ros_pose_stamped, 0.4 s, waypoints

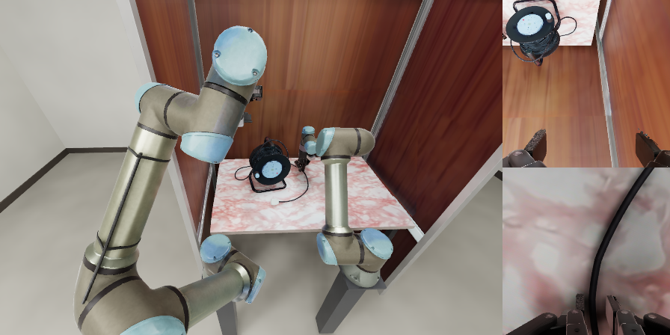R 718 -212 13, 0 0 -100, -42 91 0, 24. L 150 223 730, 86 11 -49, -8 99 8, 88. Camera -443 189 941, 79 -3 -61, -4 -100 0
right_pose: {position: {x: 0.7184, y: -0.2118, z: 0.0128}, orientation: {x: -0.215, y: 0.977, z: -0.002, w: 0.001}}
right_gripper: {position: 0.0244}
left_pose: {position: {x: 0.1499, y: 0.2232, z: 0.7299}, orientation: {x: -0.015, y: 0.864, z: 0.052, w: 0.500}}
left_gripper: {position: 0.0876}

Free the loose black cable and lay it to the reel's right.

right_pose: {position: {x: 0.7186, y: -0.2118, z: 0.0139}, orientation: {x: -0.215, y: 0.977, z: -0.002, w: -0.001}}
right_gripper: {position: 0.0218}
